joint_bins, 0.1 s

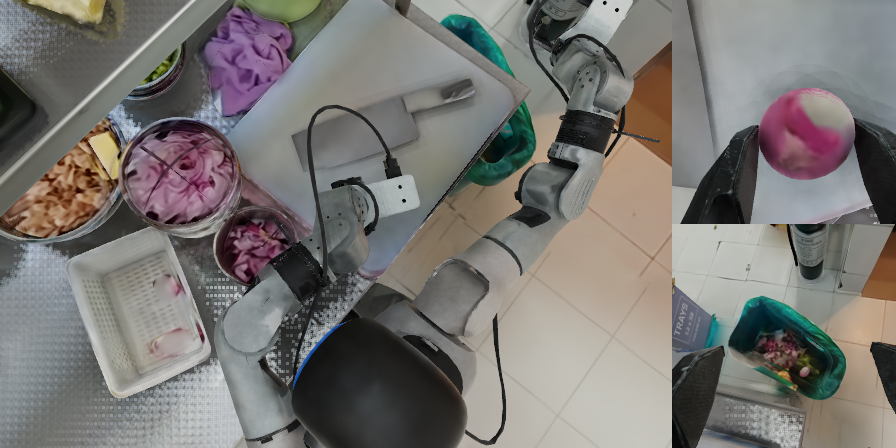R joints 19 -78 -71 48 77 61 -26, 83 -602 111, 23 -70 -68, -97 -17 -15, 81. L joints -114 -10 -74 17 -41 58 -46, 178 -202 60, 2 -37 -93, -78 57 -24, 48. Camera 75 -4 870, 14 -18 -97, -79 -62 0

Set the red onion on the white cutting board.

128 128 128 128 128 128 128 253 129 128 128 127 128 128 129 11
